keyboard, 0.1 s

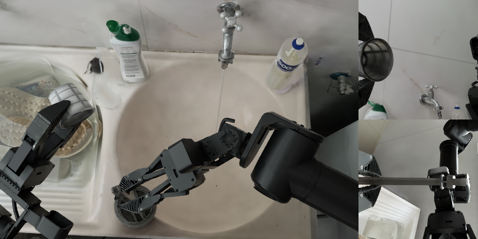R -111 783 29, -84 37 -40, -41 5 91, 13. L -180 656 190, 60 -25 76, 14 97 20, 58. Camera 997, 0 97 23, 100 0 0

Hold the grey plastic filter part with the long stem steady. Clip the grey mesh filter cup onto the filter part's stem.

R> x13 L> d4 r9 s7 i4 j3 x40
